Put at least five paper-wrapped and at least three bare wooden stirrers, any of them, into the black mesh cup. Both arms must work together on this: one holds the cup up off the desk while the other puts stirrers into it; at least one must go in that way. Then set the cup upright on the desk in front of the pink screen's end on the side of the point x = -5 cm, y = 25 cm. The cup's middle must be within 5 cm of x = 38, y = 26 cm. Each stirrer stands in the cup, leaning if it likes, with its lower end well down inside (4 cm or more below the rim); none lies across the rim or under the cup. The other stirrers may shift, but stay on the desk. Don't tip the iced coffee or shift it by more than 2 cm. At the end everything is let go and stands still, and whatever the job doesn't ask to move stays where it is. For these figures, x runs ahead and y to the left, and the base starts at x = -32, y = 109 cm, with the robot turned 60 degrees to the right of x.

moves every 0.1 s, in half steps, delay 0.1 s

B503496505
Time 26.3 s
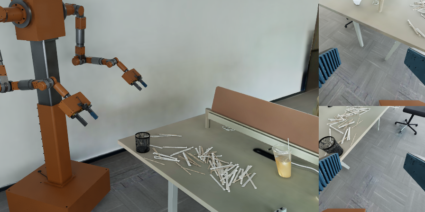C521 R411665630570566472462502408088e286630676 L471675816571565471464499407088e347633872 E500541

R500496494 L493510503 B507493506
R501496493 L493510503 B510489508
R500496496 L496506501 B512487509
R500496496 B512486510
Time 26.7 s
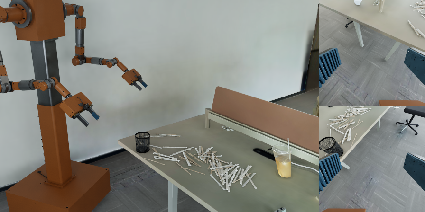C521 R413665630570566473463502407088e287630674 L471675816571565472465499406088e347633870 E500541

R500498494 B512486510
R500498496 B512486509
B513486510
B513486510
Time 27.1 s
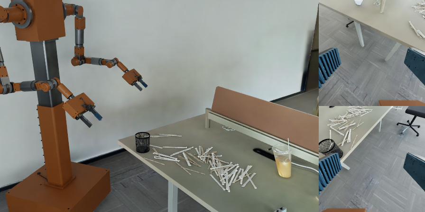C521 R418665627571566474464502407088e291630669 L472675815572565474466499406088e347633867 E500541

B513486510
B513486510
B512486509
B512486509
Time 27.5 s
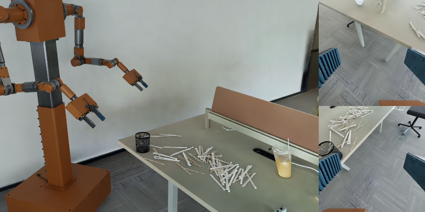C521 R423665625571566476466502406088e295630664 L473675813572565475468499405088e347633863 E500541

B512486509
B513486509
B513486510
B513486510
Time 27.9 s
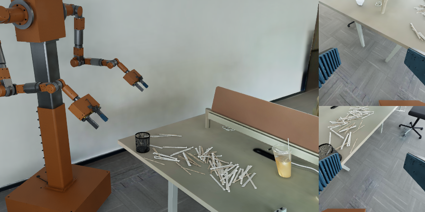C521 R427665622572566477468502405088e298630659 L474675812573565476470499405088e347633859 E500541

B513486510
B512486510
B512486509
B512487509
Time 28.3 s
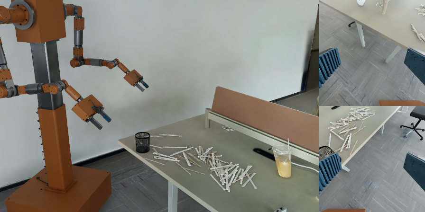C521 R432665620572566478470502405088e303630655 L475675810573565478472499404088e347633855 E500541

B513487509
B513487510
B513486510
B512486510
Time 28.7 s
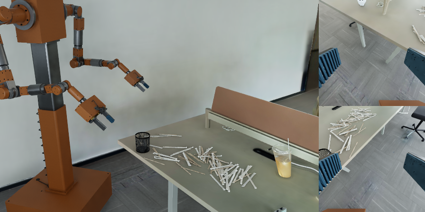C521 R436665618573566480472502404088e307630650 L476675809573565479474499404088e347633851 E500541

B512486510
B512486509
B513486510
B513486509
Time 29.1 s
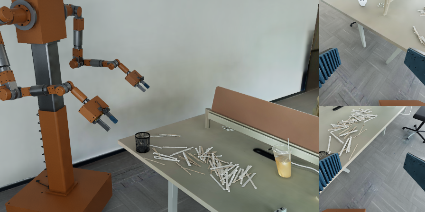C521 R441665616573566481473502404088e311630645 L477675808574565481476499403088e347633848 E500541

B513486510
B512486510
B512486510
B512486510
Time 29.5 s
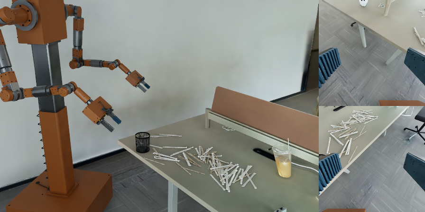C521 R447665614573566483476502403088e316630640 L478675806574565482478499403088e348633843 E500541

B512486509
B513486509
B513486510
B513486510
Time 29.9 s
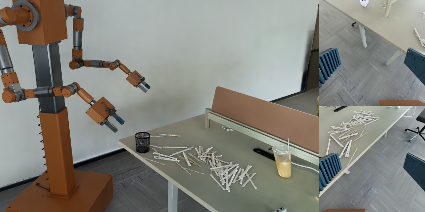C521 R451665612574566484477502403088e319630637 L479675805574565483479499402088e348633840 E500541

B512486510
B512486510
B512486509
B512486509
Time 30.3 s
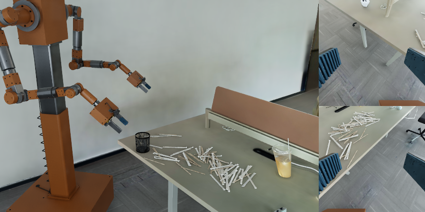C521 R456665610574566485479502402088e324630632 L480675804575565485481499402088e349633836 E500541

B513486509
B513486509
B513486510
B512486510
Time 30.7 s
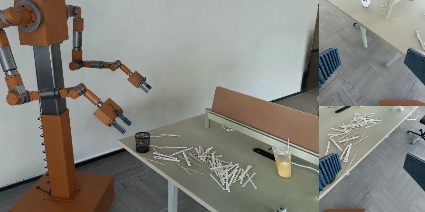C521 R461665608574566487481502402088e328630628 L482675802575565486483499401088e349633832 E500541

B512486510
B512486509
B512486510
B512486510
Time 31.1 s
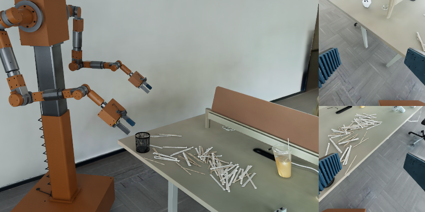C521 R465665607575566488483502402088e333630624 L483675801575565488485499401088e350633829 E500541

B512486509
B513486510
B513486510
B513486510
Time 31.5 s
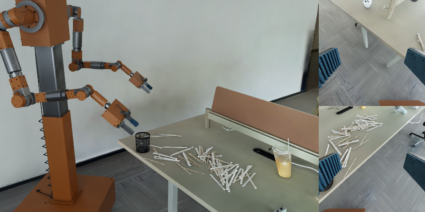C521 R470665605575566489485502401088e337630620 L484675800576565489487499401088e351633825 E500541

B512486510
B512486509
B512486509
B512486509
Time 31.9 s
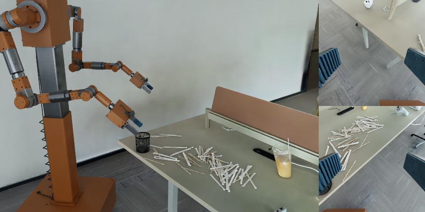C521 R475665604575566491487502401088e342630616 L485675799576565491489499401088e352633821 E500541

B512486510
B512486510
B513486510
B513486510
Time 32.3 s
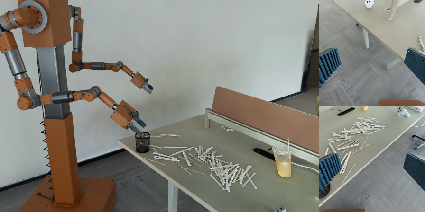C521 R480665603575566492489502401088e347630612 L486675798576565492491499400088e352633817 E500541

B513486509
B512486509
B512486509
B512486510
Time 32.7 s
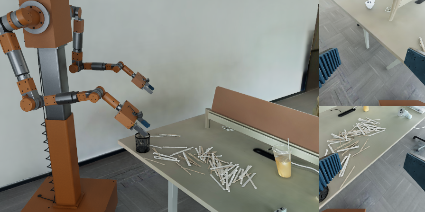C521 R486665601575566494490502400088e352630608 L488675797576565494493499400088e354633814 E500541

B512486510
B512486510
B512486510
B512486509
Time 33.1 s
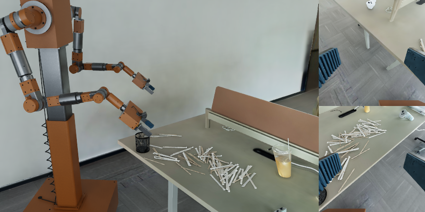C521 R491665600575566495492502400088e357630605 L489675796576565495495499400088e354633810 E500541

B513486509
B513486509
B513486510
B512486510
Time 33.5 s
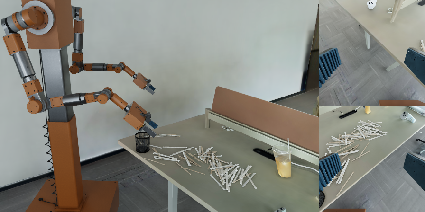C521 R496665599575566497494502400088e362630601 L491675794576565496496499400088e356633806 E500541

B512486510
B512486510
B512486509
B512486510
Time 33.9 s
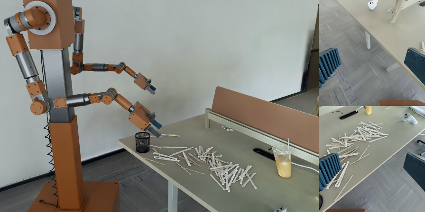C521 R501665599575566498496502400088e367630598 L492675793576565498498499400088e357633803 E500541

B512486510
B512486510
B512486510
B512486509
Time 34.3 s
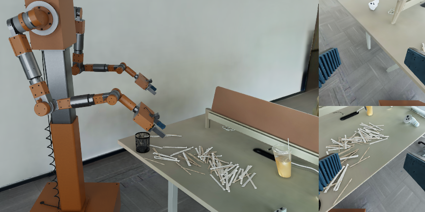C521 R507665598576566500498502400088e373630594 L493675792576565500501499400088e358633799 E500541

B512486509
B512486509
B512486510
B512486510
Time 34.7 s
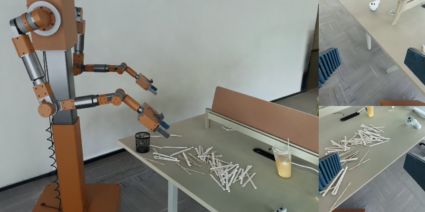C521 R511665597575566501500502400088e377630591 L495675791576565501502499400088e359633796 E500541

B513486510
B513486510
B513486510
B512486510
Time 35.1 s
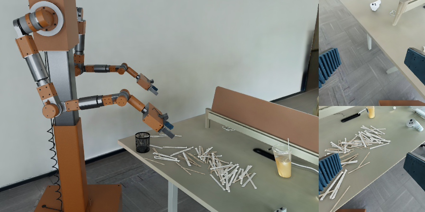C521 R516665597575566503502502400088e383630588 L496675791576565502504499400088e361633792 E500541

B512486509
B512486509
B512486509
B512486510
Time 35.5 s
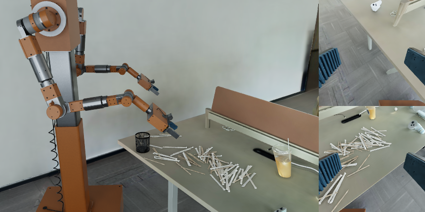C521 R522665596575566504504502400088e389630585 L498675790576565504506499400088e362633788 E500541

B512486510
B512486510
B512486510
B512486509
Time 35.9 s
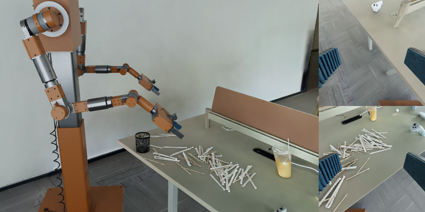C521 R527665596575566505506502400088e394630582 L499675789576565505508499400088e364633785 E500541

B512486509
B512486509
B512486510
B512486510
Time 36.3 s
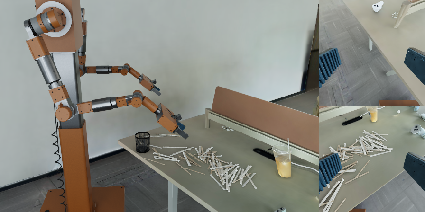C521 R532665595575566507508502400088e400630579 L501675788576565507510499401088e365633781 E500541

B512486510
B512486510
B512486509
B512486509
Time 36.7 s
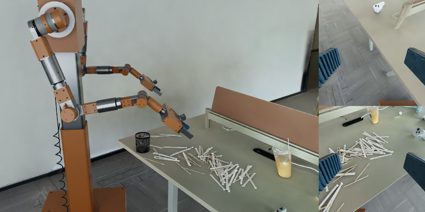C521 R538665595575566508510502400088e405630576 L502675787576565508512499401088e367633778 E500541

B512486509
B512486510
B512486510
B512486510
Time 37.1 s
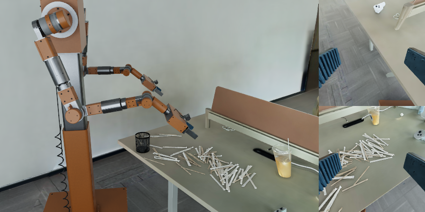C521 R542665595575566510511502401088e410630574 L504675786576565510514499401088e369633775 E500541

B512486510
B512486510
B512486510
B512486509
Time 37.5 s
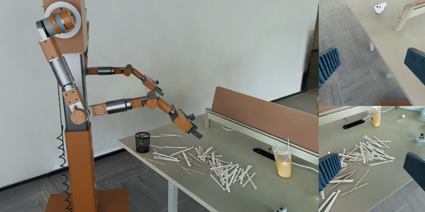C521 R547665595575566511513502401088e416630571 L505675786575565511516499401088e370633772 E500541

B512486509
B512486510
B512486510
B512486510
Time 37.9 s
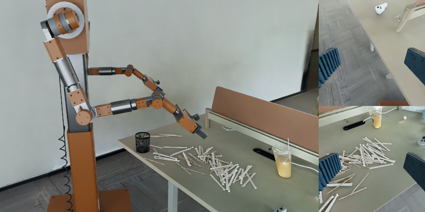C521 R553665595574566513515502401088e421630569 L507675785575565513517499402088e372633768 E500541

B512486509
B512486509
B512486509
B512486510
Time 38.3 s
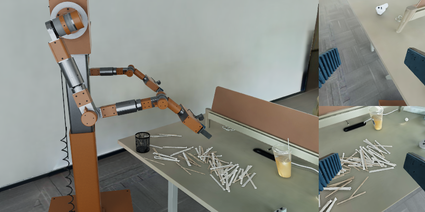C521 R558665596574566514517502401088e427630567 L508675784575565514519499402088e374633765 E500541

B512486510
B512486510
B512486510
B512486509
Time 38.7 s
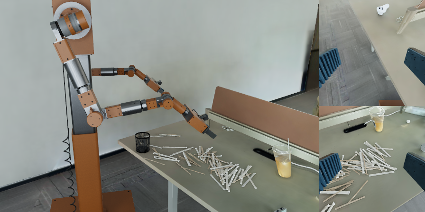C521 R563665596574566515519502402088e433630565 L510675784575565515521499402088e376633762 E500541

B512486509
B512486510
B512486510
B512486510
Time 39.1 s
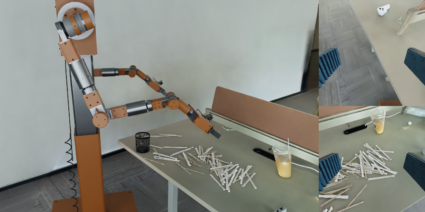C521 R568665596574566517521502402088e439630563 L511675783574565517523499403088e378633759 E500541

B512486510
B512486509
B512486509
B512486509
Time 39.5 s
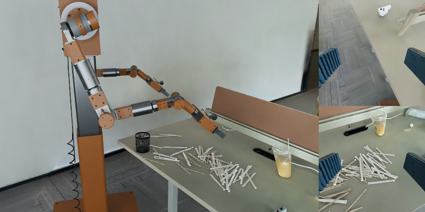C521 R573665597573566518523502403088e445630561 L513675783574565518525499403088e380633756 E500541

B512486510
B512486510
B512486510
B512486510
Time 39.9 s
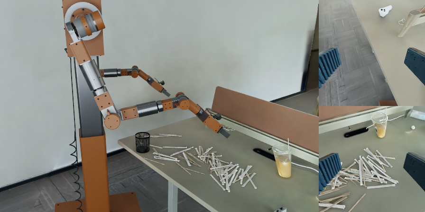C521 R579665598573566520525502403088e451630559 L515675782574565520527499404088e382633753 E500541

B512486509
B512486509
B511486509
B511486510
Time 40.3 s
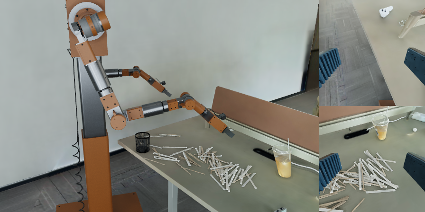C521 R584665598573566521526502404088e456630557 L516675781573565521529499404088e385633750 E500541

B511486510
B512486510
B512486510
B512486509
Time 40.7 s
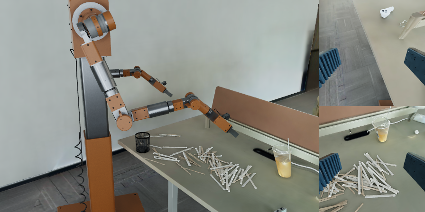C521 R589665599572566523529502404088e463630555 L518675781573565523531499405088e387633746 E500541

B512486509
B512486510
B512486510
B512486509
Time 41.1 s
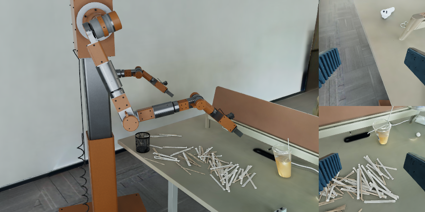C521 R594665600572566524530502405088e468630554 L520675781572565524532499405088e389633744 E500541

B512486509
B512486509
B512486510
B512486510
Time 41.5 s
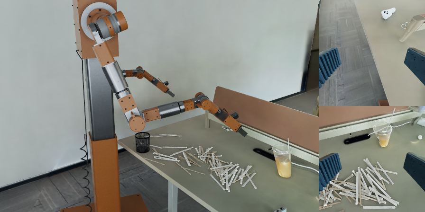C521 R599665601571566525532502405088e474630553 L521675780572565525534499406088e392633741 E500541

B512486510
B511486510
B511486509
B511486509
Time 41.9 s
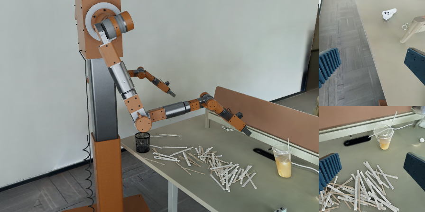C521 R604665602571566527534502406088e480630552 L523675780572565527536499407088e394633738 E500541

B512486510
B512486510
B512486510
B512486510
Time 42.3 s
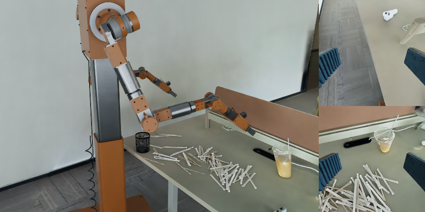C521 R609665604570566528536502407088e486630550 L524675780571565528538499407088e396633735 E500541

B508489507
B505493504
hold
hold
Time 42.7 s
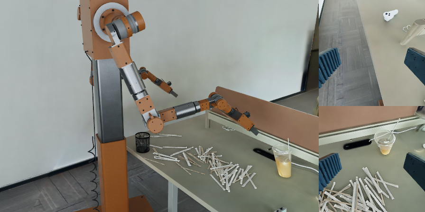C521 R613665605570566529537502407088e491630550 L526675779571565529539499408088e398633733 E500541

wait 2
R498488499495494507500 L489492485499504497500
R496476498490490513500 L477486471500508496500
R499452497483484521500 L461480452500516494500
R496436498476476527500 L449472434499522491500
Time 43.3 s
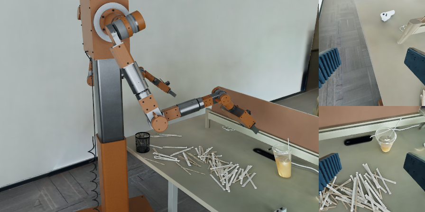C521 R611662604561574528543499410088e498627550 L522673775573563526535498406088e392632733 E500541

R503416499472472532500 L433468421497524490500
R502412496470468537500 L426462412498528488500
R505404498470466537500 L423462408499530487500
R502406496467468538500 L421464407498528488500
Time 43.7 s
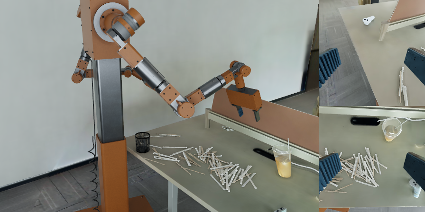C521 R609647604531593521564495423088e524614554 L509664757583555509515494401088e370627737 E500541

R503414499472472532500 L421464407500528489500
R504426502478476528500 L423462408498528488500
R501448498483484521500 L423462408498530488500
R500462500488488514500 L423462408498530488500
